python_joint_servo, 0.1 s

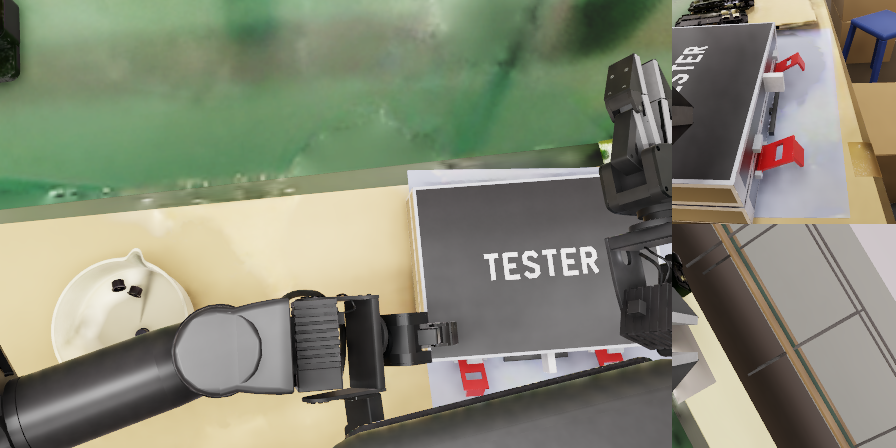R joints 15 -71 48 -141 -40 -46 -68, 342 -261 372, 99 -13 -7, -15 -86 -49, 20. L joints -34 43 -88 -122 -58 -16 -36, 147 -76 147, -11 -71 -69, 10 68 -72, 0. Camera 190 50 904, 15 -3 -99, -22 -98 0
right.servo_j([0.257, -1.244, 0.839, -2.458, -0.692, -0.797, -1.191])
right.gripper.move(0.020)
left.servo_j([-0.600, 0.745, -1.528, -2.137, -1.011, -0.280, -0.622])
left.gripper.move(0.000)

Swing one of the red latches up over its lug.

right.servo_j([0.279, -1.250, 0.851, -2.489, -0.712, -0.832, -1.191])
right.gripper.move(0.059)
left.servo_j([-0.600, 0.745, -1.528, -2.138, -1.011, -0.280, -0.623])
